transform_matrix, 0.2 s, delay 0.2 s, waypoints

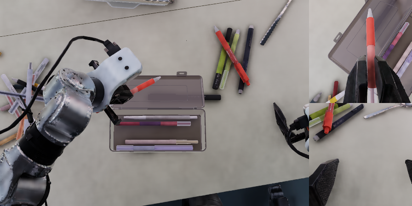R 275 -320 35, 89 13 -44, 22 -97 15, 82. L 325 6 90, 12 -52 -85, -88 -44 15, 9. Camera 142 -15 844, 20 -3 -98, -15 -99 0
right matrix: 0.408 0.217 0.887 0.275 0.225 -0.965 0.132 -0.320 0.885 0.146 -0.442 0.035; gripper: 0.082
left matrix: 0.453 -0.884 0.120 0.325 -0.731 -0.445 -0.518 0.006 0.511 0.147 -0.847 0.090; gripper: 0.009

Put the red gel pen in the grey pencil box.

left matrix: -0.050 -0.996 -0.073 0.261 -0.740 0.086 -0.667 -0.033 0.670 0.020 -0.742 0.058; gripper: 0.000
